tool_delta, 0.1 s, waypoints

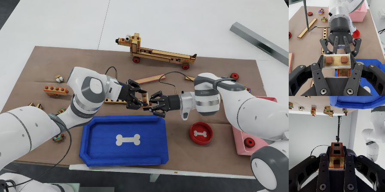R 20 784 411, -99 10 -9, 9 4 -100, 32. L 19 741 426, 82 57 5, 5 1 -100, 63. Camera 975, 2 86 51, 100 -2 0

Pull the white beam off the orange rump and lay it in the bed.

R532501496503505502468 L508499495497500496460
